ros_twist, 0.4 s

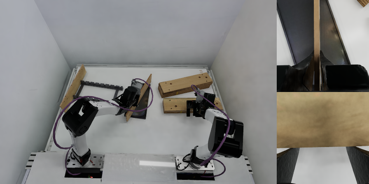R 310 -356 50, 61 4 -79, 4 -100 -2, 92. L 383 24 89, 75 -36 -55, -43 -90 0, 8. Camera -178 -6 972, 57 2 -82, 2 -100 -1

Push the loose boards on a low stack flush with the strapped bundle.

right_twist: {linear: {x: -0.046, y: 0.013, z: 0.146}, angular: {x: 0.10, y: -0.02, z: 0.02}}
right_gripper: {position: 0.092}
left_twist: {linear: {x: 0.002, y: -0.001, z: 0.013}, angular: {x: 0.01, y: -0.01, z: 0.00}}
left_gripper: {position: 0.000}
